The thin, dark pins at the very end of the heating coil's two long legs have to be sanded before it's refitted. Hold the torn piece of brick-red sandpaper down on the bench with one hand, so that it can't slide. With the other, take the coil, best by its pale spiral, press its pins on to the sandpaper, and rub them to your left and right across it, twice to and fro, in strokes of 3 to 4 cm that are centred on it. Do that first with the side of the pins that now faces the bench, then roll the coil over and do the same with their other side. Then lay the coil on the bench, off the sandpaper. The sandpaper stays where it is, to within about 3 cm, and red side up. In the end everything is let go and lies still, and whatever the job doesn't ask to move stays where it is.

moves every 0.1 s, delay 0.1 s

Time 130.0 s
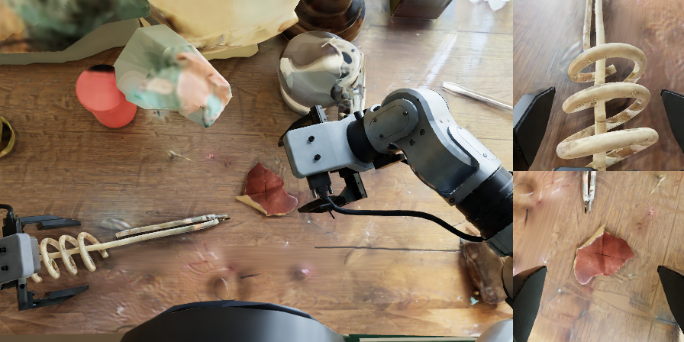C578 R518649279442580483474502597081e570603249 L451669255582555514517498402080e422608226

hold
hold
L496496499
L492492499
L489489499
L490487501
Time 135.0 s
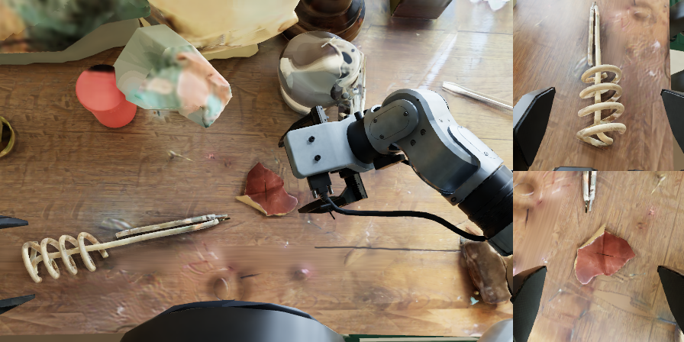C578 R518649279442580483474502597081e570602249 L441649253582555513517498402080e421593224

done
